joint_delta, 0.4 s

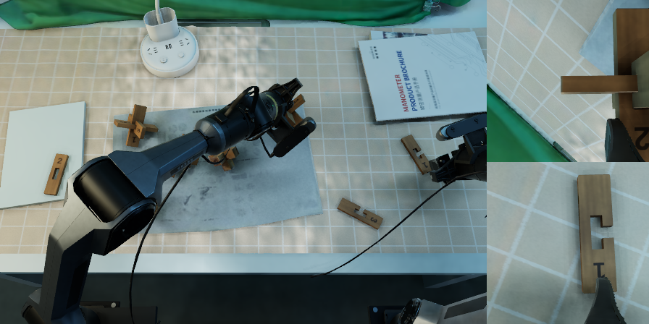R joints -30 97 -46 42 32 -88, 326 -402 52, 44 13 -89, 38 -92 5, 45. L joints -48 124 -96 29 32 80, 433 -61 83, 57 -26 -78, -42 73 -55, 24. Camera -21 -4 855, 38 1 -92, 2 -100 0

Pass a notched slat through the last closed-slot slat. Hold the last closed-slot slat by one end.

R510501513496524499499 L503498499499493492476
